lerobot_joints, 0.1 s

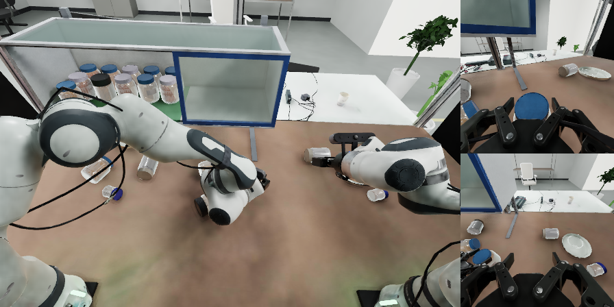R joints 20 -31 7 -164 -86 163 104, 405 -329 260, 75 -1 -66, 3 -100 4, 88. L joints -35 43 -28 -107 135 128 -140, 466 -89 106, 83 -41 -38, -44 -90 0, 87. Camera -144 34 822, 71 -1 -71, 2 -100 3
{"right_j1.pos": 20.0, "right_j2.pos": -30.7, "right_j3.pos": 7.5, "right_j4.pos": -164.4, "right_j5.pos": -86.3, "right_j6.pos": 163.1, "right_j7.pos": 103.9, "right_grip.pos": 100, "left_j1.pos": -35.1, "left_j2.pos": 43.4, "left_j3.pos": -27.9, "left_j4.pos": -106.9, "left_j5.pos": 135.0, "left_j6.pos": 128.0, "left_j7.pos": -140.2, "left_grip.pos": 99}

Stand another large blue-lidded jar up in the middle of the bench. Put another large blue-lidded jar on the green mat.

{"right_j1.pos": 20.0, "right_j2.pos": -30.7, "right_j3.pos": 7.5, "right_j4.pos": -164.4, "right_j5.pos": -86.3, "right_j6.pos": 163.1, "right_j7.pos": 103.9, "right_grip.pos": 100, "left_j1.pos": -35.1, "left_j2.pos": 43.1, "left_j3.pos": -27.9, "left_j4.pos": -107.3, "left_j5.pos": 135.0, "left_j6.pos": 127.8, "left_j7.pos": -140.3, "left_grip.pos": 100}
